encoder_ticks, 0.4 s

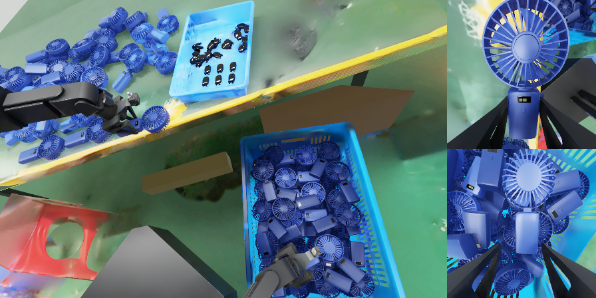R joints -24 27 27 -48 -49 -23 43, 461 -412 -363, 30 -14 -94, -44 -90 0, 71. L joints 94 -42 -104 88 94 0 -68, 513 197 24, 14 -15 -98, -70 -71 1, 47. Camera 454 -407 561, 21 46 -86, 56 -78 -28
1776,2352,2352,1504,1493,1783,2542,71,3122,1569,868,3047,3118,2053,1276,47

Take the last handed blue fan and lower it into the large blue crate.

1899,2454,2250,1176,1378,1788,2624,72,3209,1565,934,3049,3234,2052,1208,4
